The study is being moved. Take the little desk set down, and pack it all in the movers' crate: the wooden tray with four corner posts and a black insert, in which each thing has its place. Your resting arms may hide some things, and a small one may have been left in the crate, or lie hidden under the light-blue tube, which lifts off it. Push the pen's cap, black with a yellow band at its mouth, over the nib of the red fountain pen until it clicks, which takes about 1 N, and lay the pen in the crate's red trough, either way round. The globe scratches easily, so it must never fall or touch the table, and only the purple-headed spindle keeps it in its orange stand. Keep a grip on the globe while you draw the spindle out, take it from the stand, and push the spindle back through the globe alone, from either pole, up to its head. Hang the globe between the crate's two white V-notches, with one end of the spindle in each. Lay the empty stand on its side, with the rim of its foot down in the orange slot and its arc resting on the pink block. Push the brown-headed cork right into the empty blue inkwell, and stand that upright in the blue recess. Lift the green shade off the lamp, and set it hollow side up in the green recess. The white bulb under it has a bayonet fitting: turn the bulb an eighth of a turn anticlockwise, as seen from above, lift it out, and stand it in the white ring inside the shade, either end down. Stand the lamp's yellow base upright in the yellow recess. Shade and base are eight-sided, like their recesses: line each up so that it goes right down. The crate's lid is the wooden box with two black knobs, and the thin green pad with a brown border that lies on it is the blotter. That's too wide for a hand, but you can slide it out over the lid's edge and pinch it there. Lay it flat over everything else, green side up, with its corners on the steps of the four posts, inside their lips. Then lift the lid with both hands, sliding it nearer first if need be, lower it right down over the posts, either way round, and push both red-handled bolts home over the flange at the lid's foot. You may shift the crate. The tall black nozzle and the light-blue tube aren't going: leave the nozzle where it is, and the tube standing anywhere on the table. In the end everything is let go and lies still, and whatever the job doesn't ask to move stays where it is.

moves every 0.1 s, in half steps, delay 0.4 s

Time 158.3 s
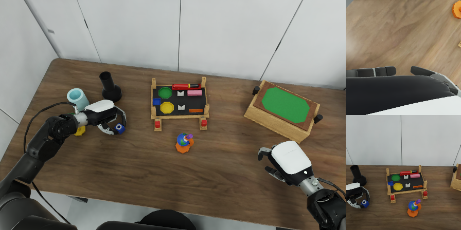C561 R573686306465593508449474582025e603668211 L449704346555571455563500578027e386667277

L500508502
L500510500
L500508500
L498506498
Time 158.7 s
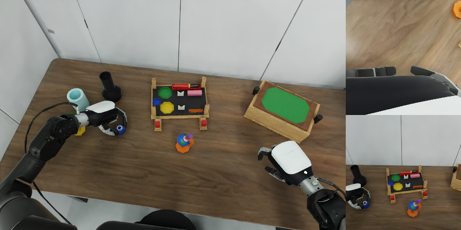C561 R573686306465593508449474582025e603668211 L449705346554571455564500577027e386667278

L498506498
L498506498
L498506498
L500500500
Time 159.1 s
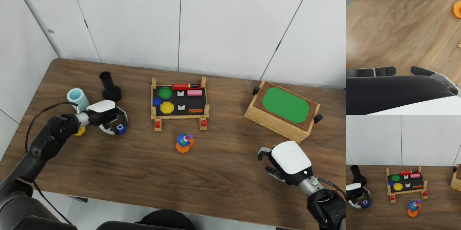C561 R573686306465593508449474582025e603668211 L449705347554571455564499577027e387668278

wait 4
L500500500500500500530
L500500500500500500530
L500500500500500500517
L500498500502500498506
hold
hold
hold
L493478509502500500500
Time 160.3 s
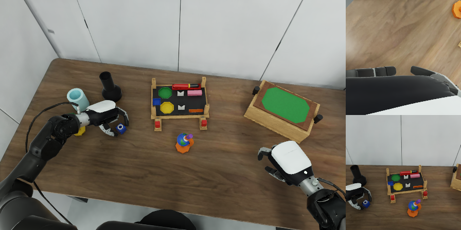C561 R573686306465593508449474582025e603668211 L449705347554571455564500577042e387668278

L484458516504500502500
L486456516526504519500
L490458517550506535500
L510468499557504540500
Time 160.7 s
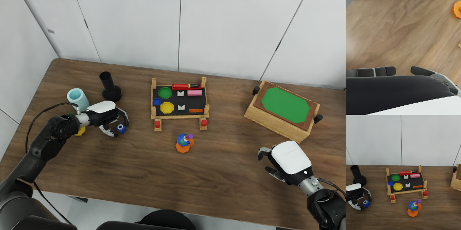C561 R573686306465593508449474582025e603668211 L449705346554571455564500577043e387667278

L516484484557500540500
L522490467548484537500
L526490459540470532500
L533504458524470515500e577588451
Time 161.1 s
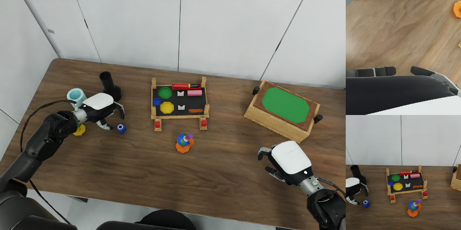C561 R573686306465593508449474582025e603668211 L445698352540588474565493576043e385666277

L536520464512474503500e593594447
L528530477502484496500
L521530486495496494500
L507514495e526520481
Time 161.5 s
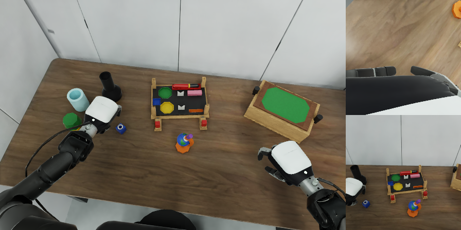C561 R573686306465593508449474582025e603668211 L445695349509599515554483583043e389674269

L502506500e519516486
hold
hold
hold
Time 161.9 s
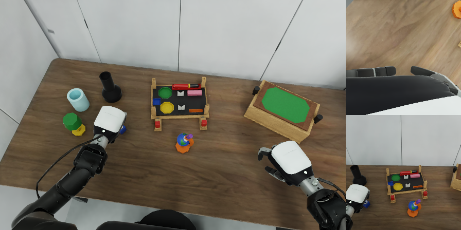C561 R573686306465593508449474582025e603668211 L449699346509598516548482586043e399683264

hold
L498508504500504500500
L499516506500508500500
L497520506500510500500e508508481
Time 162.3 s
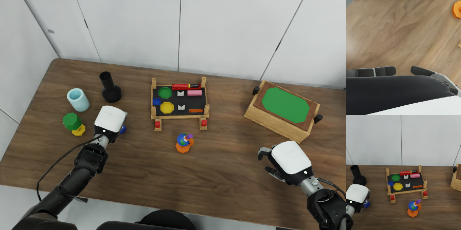C561 R573686306465593508449474582025e603668211 L449699346509598516548482586043e400684262

L493518505498508502500e514512480
L496516502498504498500
L502514502
L502516502
L504514500e517510490
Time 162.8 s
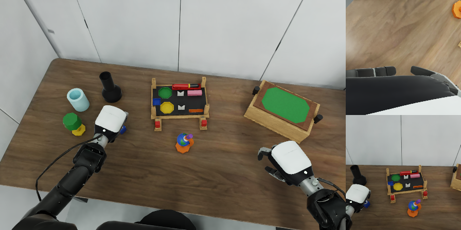C561 R573686306465593508449474582025e603668211 L448702348509598516553482583043e401685261

L504510498498502500460e515510490
L502504500500500498460
L500500500500500498479
L500500500500500500479
